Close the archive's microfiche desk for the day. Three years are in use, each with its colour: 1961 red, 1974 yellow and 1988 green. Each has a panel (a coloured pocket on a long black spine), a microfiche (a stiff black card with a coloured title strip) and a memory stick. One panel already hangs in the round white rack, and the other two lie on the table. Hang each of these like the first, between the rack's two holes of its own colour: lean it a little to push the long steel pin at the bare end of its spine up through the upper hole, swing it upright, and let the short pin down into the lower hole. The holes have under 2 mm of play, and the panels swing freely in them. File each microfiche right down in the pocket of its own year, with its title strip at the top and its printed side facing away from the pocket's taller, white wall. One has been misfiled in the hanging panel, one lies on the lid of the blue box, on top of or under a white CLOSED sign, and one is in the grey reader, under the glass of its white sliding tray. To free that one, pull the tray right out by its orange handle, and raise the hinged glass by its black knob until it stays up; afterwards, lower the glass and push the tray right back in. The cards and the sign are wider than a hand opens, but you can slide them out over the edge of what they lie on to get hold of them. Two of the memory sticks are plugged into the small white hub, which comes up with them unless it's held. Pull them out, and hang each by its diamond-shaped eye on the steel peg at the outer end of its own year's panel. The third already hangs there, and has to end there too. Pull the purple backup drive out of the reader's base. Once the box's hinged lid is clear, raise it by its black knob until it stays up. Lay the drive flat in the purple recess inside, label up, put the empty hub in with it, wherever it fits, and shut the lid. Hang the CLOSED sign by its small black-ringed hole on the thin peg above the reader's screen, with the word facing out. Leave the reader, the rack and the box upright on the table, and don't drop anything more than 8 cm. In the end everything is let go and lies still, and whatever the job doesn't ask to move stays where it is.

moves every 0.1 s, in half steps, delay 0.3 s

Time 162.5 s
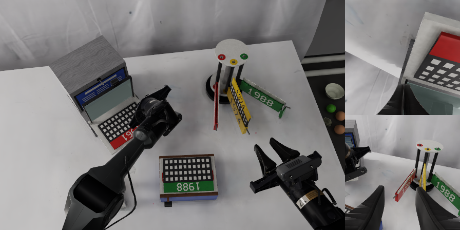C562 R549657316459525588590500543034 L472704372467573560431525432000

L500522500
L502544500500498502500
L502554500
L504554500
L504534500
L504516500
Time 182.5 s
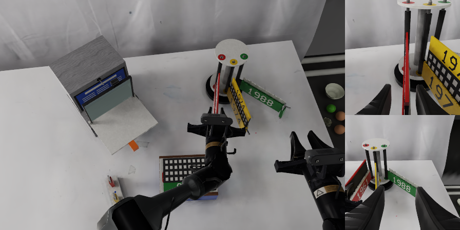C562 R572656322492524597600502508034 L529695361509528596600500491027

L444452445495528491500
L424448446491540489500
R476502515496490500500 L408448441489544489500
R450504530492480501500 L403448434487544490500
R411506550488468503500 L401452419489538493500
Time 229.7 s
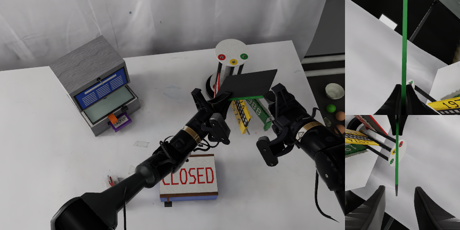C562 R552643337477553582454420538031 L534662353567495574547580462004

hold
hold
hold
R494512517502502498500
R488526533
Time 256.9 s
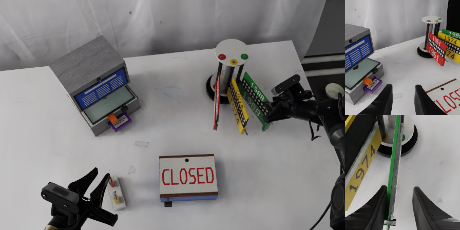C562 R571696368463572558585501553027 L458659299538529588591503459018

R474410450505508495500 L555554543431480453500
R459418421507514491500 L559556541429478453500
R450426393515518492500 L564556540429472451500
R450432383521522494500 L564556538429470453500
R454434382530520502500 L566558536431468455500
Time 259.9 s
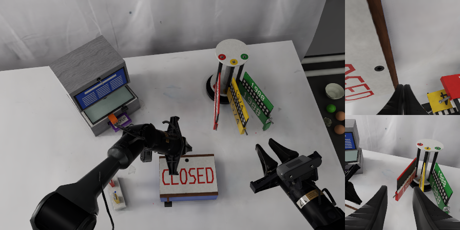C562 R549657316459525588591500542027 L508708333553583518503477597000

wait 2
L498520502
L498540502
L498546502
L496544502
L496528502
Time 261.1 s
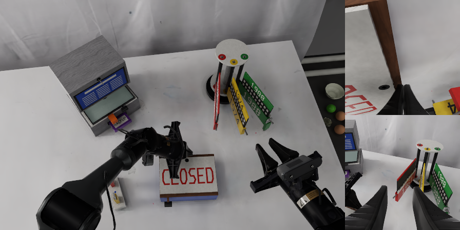C562 R549656316459525588591500542027 L508715333554583516503479598000

L498514466
L500508452
L501510440
L502508438
L499510439496504503500
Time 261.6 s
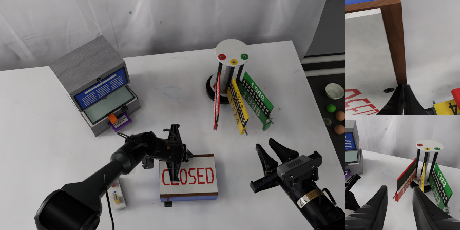C562 R549656316459525588591500542027 L508716331554582518502477597000

L499510443
L497508459
L497508475
L495484487500502502500
L497462494502504502500
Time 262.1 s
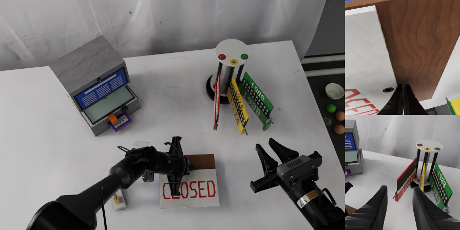C562 R549656316459525588591500542027 L509716321554583517503477597000

L501454492516516504500
L507454493530528506500
L511460491543538507500
L513466490551544510500
L511470489559548515500
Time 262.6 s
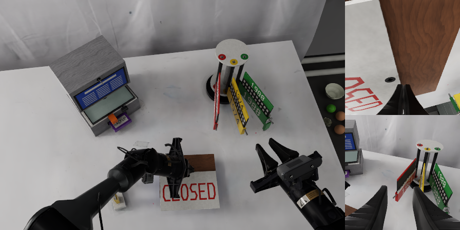C562 R549656316459525588591500542027 L509712319553583517507475597000

L512472487564552518500
L512474487570558521500
L512478487574560523500
L510482485575562527540
L510484485577562529540
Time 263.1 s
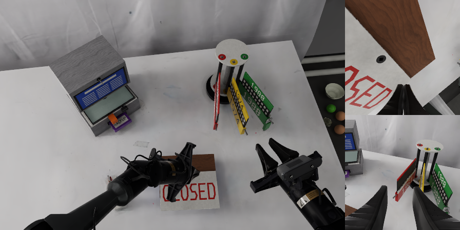C562 R549656316459525588591500542027 L513706315555579527539447575000

L508488483577562531540
L508490481577562533540
L507494477582564540535
L509496473587568543520
L507496475582562542506
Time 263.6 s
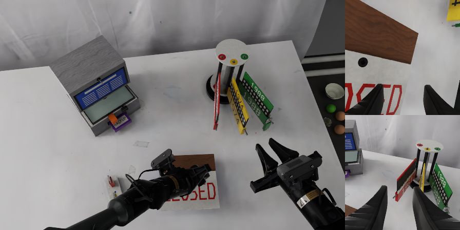C562 R549656316459525588591500542027 L516705311556573539572434519051

L507494479574556537500
L505492478572552537500
L503492476574552539500
L501492474580554542500
L499490474580556542500
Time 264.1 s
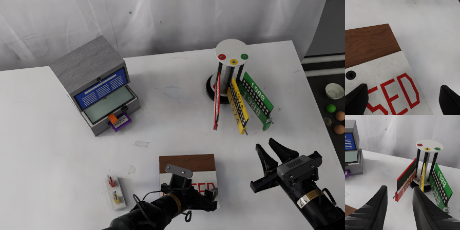C562 R549656316459525588591500542027 L518707305557567547582459459078

L497490471579554544500
L499488472581556544500
L498490469581554544500
L495492471579550544500
L495494473577548544500
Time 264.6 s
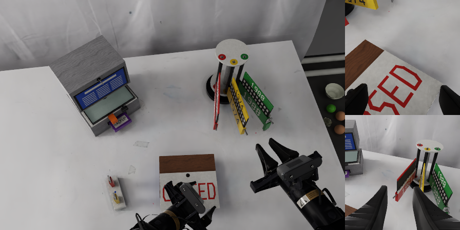C562 R549656316459525588591500542027 L518709298560558555558517420078

L495498477577546546500
L492502481575542545500
L490504483575540545500
L490500487571536543500
L489498489566532540500
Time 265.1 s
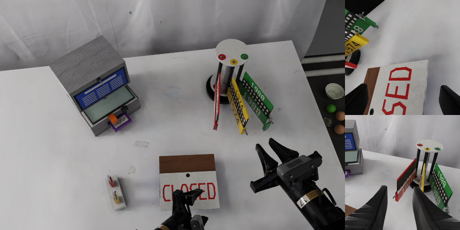C562 R549656316459525588591500542027 L517709292564547560515570430078

L493496491555526531500
L495496493543520523500
L497496496527512513500
L498496496513506506500
L500496496506504501500
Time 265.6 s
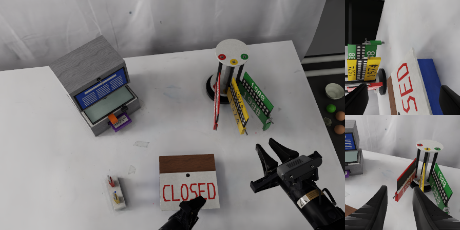C562 R549656316459525588591500542027 L514710290566539564479592466078

hold
hold
hold
hold
hold
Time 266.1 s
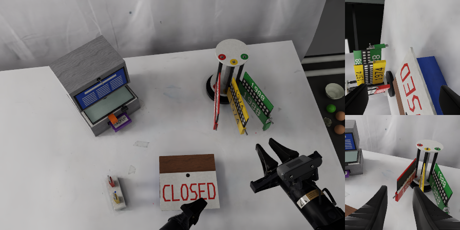C562 R549656316459525588591500542027 L514709290567537564474593474078

hold
hold
hold
L511502511
L522504521500498498500
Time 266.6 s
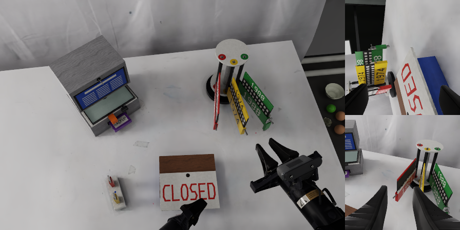C562 R549656316459525588591500542027 L514709289568536564473593475078

L529502524
L531500526503498494500
L527498525503500494500
L523498523503500494500
L523498523503500494500
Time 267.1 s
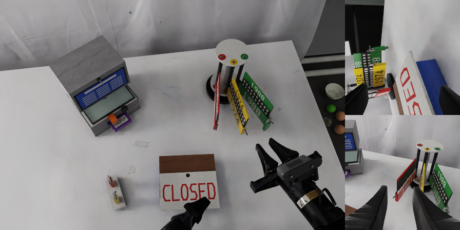C562 R549656316459525588591500542027 L517711291568536564473593476078

L525498525505498495500
L527500527505498493500
L529498528505498493500
L522496521503498494500
L512492514
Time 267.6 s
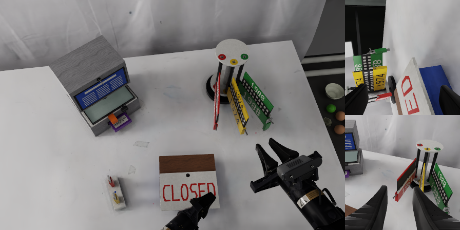C562 R549656316459525588591500542027 L521713295569534564474594477078

L507486511
L507480511
L507480511
L507482507
L505484507500500498460
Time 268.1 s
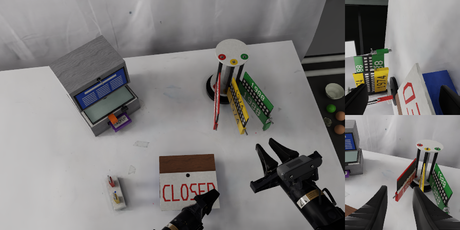C562 R549656316459525588591500542027 L524713297569532565476595478078

L505486507500500498460
L503486506500500498460
L505484507500500496460
L503488504502500496467
L504492502500500498485
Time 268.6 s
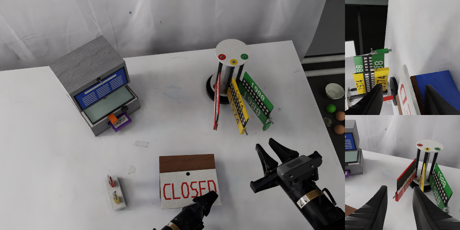C562 R549656316459525588591500542027 L524713298569533565476594478039

hold
hold
hold
hold
hold
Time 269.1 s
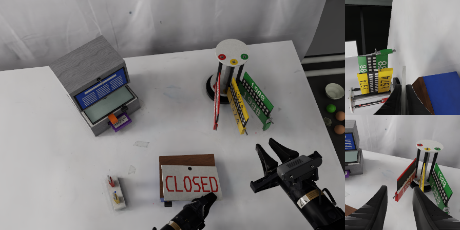C562 R549656316459525588591500542027 L525711298570531565477595479004

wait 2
L496490498
L493480495
L492470497
L492466501500496498497
L497464528487488490497
L504460551476478481497
L513450578461470469497
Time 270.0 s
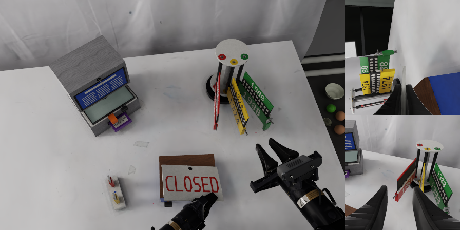C562 R549656316459525588591500542027 L525708298570532564478595477004

L517442591452466462497
L517440595445466457497
L515442592441466455497
L511442588439468452497
L508440586438468450497
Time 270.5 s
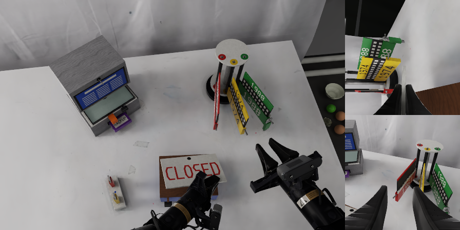C562 R549656316459525588591500542027 L527699310564536568498589454004

L505446577438470448497
L503454571438470448497
L502466567436470446497
L502472565434470446497
L500476564430472443497
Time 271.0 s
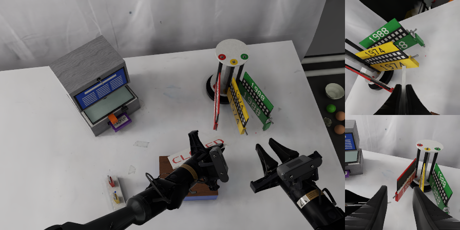C562 R549656316459525588591500542027 L530686328562543566539556427004

L498480562429472441497
L497480562427472441497
L495482562425474439497
L492480564425476439497
L492478564425480437497
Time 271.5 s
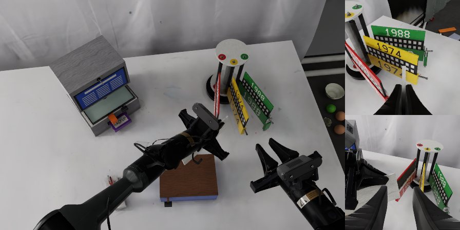C562 R549656316459525588591500542027 L529679342566548558567498426004

R489502507496502516500 L493478562425482437497
R480504512490504531500 L495476558427486437497
R469508524481506556500 L497474554427490435497
R460518531473508573500 L497472554426492433497
R457522535468510585500 L496470550430498433497
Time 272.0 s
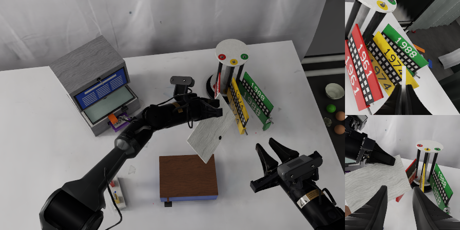C562 R549656316458524588591504542027 L527675356576545546564437456004

R459522537467512593500 L494470546433500435497
R467520536467516593500 L496474532448504449497
R473520537467518591500 L498478520460506461497
R479520538467520589500 L501484506479504477497
R484522536467520589500 L504488500492504487497
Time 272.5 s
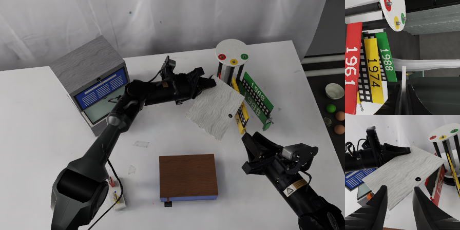C562 R542658323453516587577556531027 L524670369590528535530405501004

R487524537467524589500 L504492498499502494497
R490526535469526589500 L504494498
R496528532472526581500 L504496498
R500528530477528576500 L504496498
R499526522483522558500 L504496498
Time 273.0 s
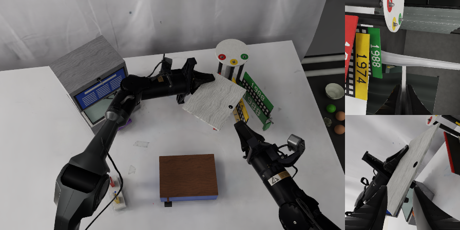C562 R538660330459507591529596505027 L524668371593521530518403513004

R500520516487516543500
R501516508493510523500
R498512502497504510500
R496508500
R496508498
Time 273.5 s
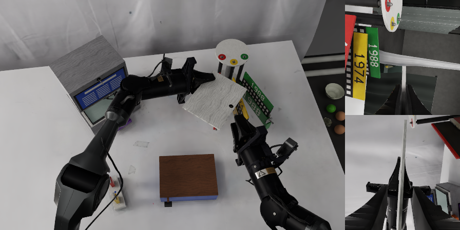C562 R537665336471505596485598490027 L524668371593520530517402513004

R496510500
R496510500
R498508498
R498506498
R500504498
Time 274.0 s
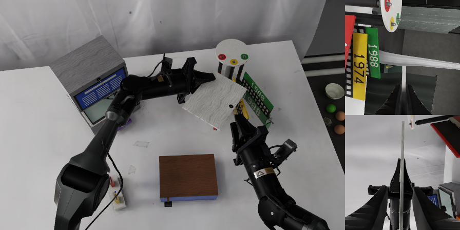C562 R537665336472505596481598490027 L524668371593520530517402513004

hold
hold
hold
hold
R494498519500498500500
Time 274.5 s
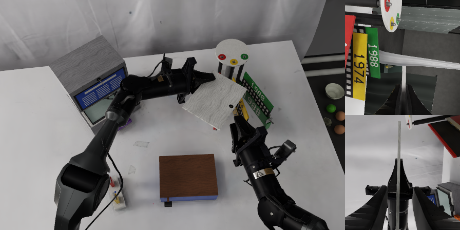C562 R537666336472506596482598489027 L524668371593520530517402513004

R487498539
R484496548500496500500
R482496548
R485498542
R485498539
R488498533
R490498531
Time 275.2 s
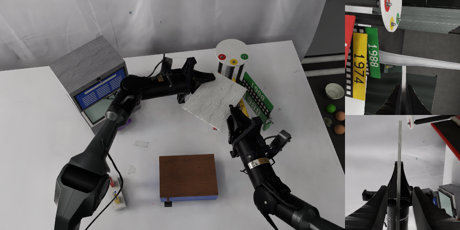C562 R535667343471505596482598489027 L524668371593520530517402513004

R494498519
R497496512
R499496506
R499496506
R500496504500500500472
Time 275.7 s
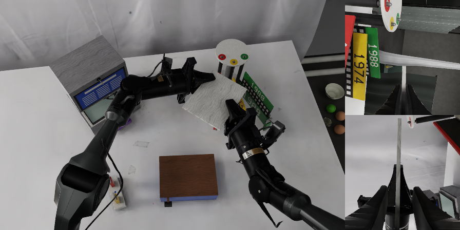C562 R533667349470506595482598489027 L524668371593520530517402513004

R500496504500500500472
R500496504500500500486
hold
hold
hold
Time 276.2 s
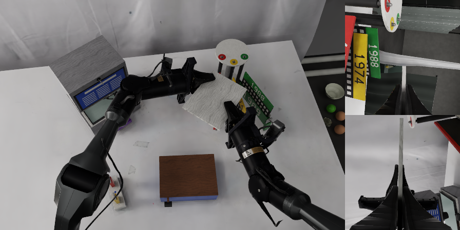C562 R533667349470506595482598489004 L524668371593520530517402513004

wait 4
L500500500500500500523
L500500500500500500523
L500500500500500500515
hold
hold
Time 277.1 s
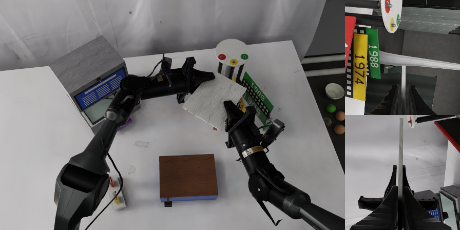C562 R533667349470506595482598488004 L524668371593520531517402513017

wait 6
L488498497
L477498493
L469496488
L461492489
L457490493
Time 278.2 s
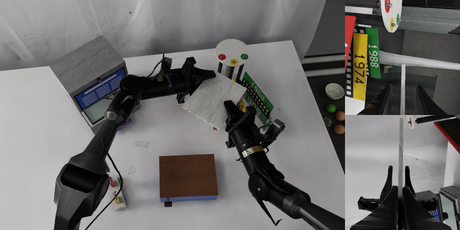C562 R533667350471506595482598488004 L524668371593520530517402513025

L457488493
L461488493502496502500
L463488491502492502500
L464478496507478509500
L464468502510466513500
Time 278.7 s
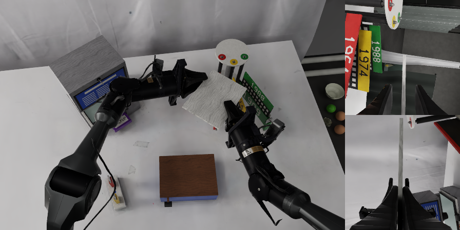C562 R533667350471506595482598488004 L517666368593520530517402513025

L470446500518444516500
L475430491524428521500
L482428468524424517507
L478430451523422511507
L478464429512424501500
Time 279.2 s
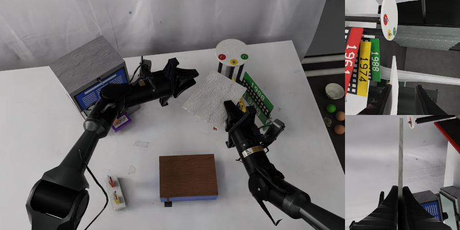C562 R533667350471506595482598488004 L511660367587523545519403512025

L482492415503426492500
L482512397502430486500
L479518389506434487500
L478538397509442495500
L481554407510448503500
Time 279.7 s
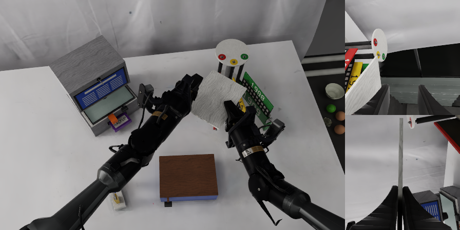C562 R533667350471506595482598488004 L512649352549520585520403511031

L486558436507462507500
L491558461505474509500
L492542485503484508500
L490524497503492506500
L490512501503494504500
